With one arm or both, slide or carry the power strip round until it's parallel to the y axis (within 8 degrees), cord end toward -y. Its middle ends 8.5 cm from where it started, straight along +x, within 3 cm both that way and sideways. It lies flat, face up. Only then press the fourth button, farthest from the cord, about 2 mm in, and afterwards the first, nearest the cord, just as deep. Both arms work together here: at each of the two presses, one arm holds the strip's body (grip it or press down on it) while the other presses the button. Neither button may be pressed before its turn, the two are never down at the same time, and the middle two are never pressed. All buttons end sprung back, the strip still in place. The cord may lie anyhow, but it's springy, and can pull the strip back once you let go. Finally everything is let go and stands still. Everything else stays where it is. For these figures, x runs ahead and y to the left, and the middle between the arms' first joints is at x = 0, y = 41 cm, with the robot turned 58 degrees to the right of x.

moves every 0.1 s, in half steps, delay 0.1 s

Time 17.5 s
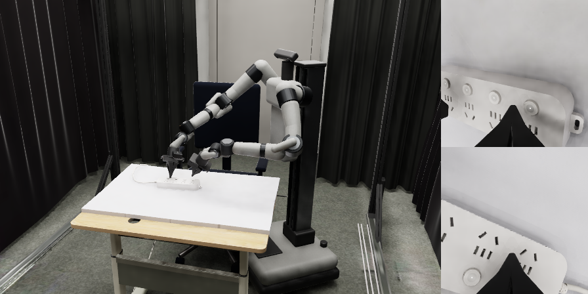C520 R439690669490585448406474476000e503618755 L465689672455584530585550486000e576638639

L501504504
L501504504
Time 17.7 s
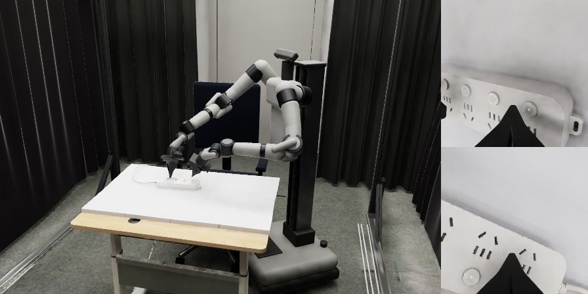C520 R439690669490585448406474477000e503618755 L465689672455584530585550487000e576639639

L501502504
L501504504
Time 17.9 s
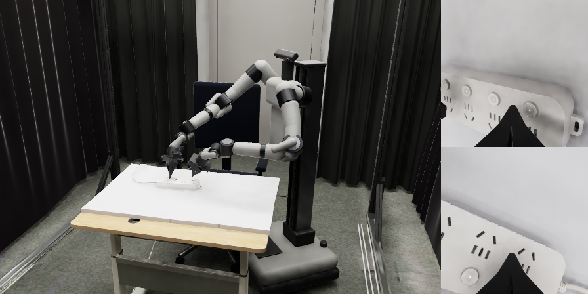C520 R438690669489584447406474477000e503618755 L465689673455584530585550487000e576639640

hold
hold
